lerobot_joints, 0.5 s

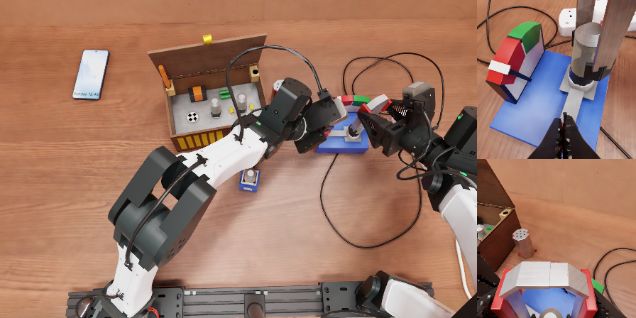R joints -19 77 38 4 -46 -20, 370 -260 186, 80 46 -38, 47 -88 -7, 58. L joints -42 123 81 3 24 19, 373 -183 100, 25 -79 -56, -96 -29 -1, 0. Camera 65 30 792, 32 -1 -95, -3 -100 0
{"right_j1.pos": -19.2, "right_j2.pos": 76.7, "right_j3.pos": 38.2, "right_j4.pos": 3.8, "right_j5.pos": -45.8, "right_j6.pos": -20.2, "right_grip.pos": 60, "left_j1.pos": -41.7, "left_j2.pos": 122.6, "left_j3.pos": 81.2, "left_j4.pos": 2.7, "left_j5.pos": 23.9, "left_j6.pos": 19.4, "left_grip.pos": 0}

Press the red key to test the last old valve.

{"right_j1.pos": -19.1, "right_j2.pos": 76.3, "right_j3.pos": 38.6, "right_j4.pos": 3.8, "right_j5.pos": -45.5, "right_j6.pos": -20.8, "right_grip.pos": 58, "left_j1.pos": -41.6, "left_j2.pos": 124.5, "left_j3.pos": 79.3, "left_j4.pos": 5.7, "left_j5.pos": 23.3, "left_j6.pos": 18.7, "left_grip.pos": 0}
